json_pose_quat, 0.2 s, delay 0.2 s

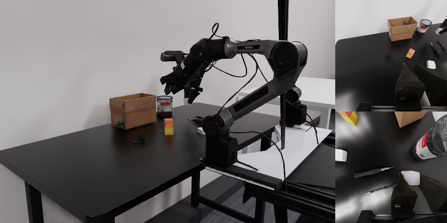R 450 -117 89, 12 36 -93, 95 -31 0, 32. L 221 270 216, 73 -17 -66, -22 -97 0, 24. Camera -480 1046 392, 66 -72 -24, -73 -68 1
{"right": {"position": [0.450, -0.117, 0.089], "rotation": [0.112, -0.795, -0.576, -0.157], "gripper": 0.032}, "left": {"position": [0.221, 0.270, 0.216], "rotation": [0.047, 0.906, -0.102, 0.408], "gripper": 0.024}}

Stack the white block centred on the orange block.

{"right": {"position": [0.446, -0.087, 0.090], "rotation": [0.104, -0.809, -0.560, -0.146], "gripper": 0.000}, "left": {"position": [0.221, 0.270, 0.217]}}
